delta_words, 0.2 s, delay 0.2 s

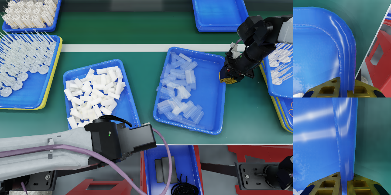R 301 534 282, -25 96 -13, 95 22 -23, 4. L -84 538 56, -3 98 19, 29 19 -94, 4. Camera 565, 0 93 36, 100 0 0

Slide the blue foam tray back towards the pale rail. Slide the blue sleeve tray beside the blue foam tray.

R left 60 up 4 away 24 tipnear 1 ccw 7 tipleft 2 close 4 L left 33 up 8 away 28 tipaway 2 cw 10 close 4
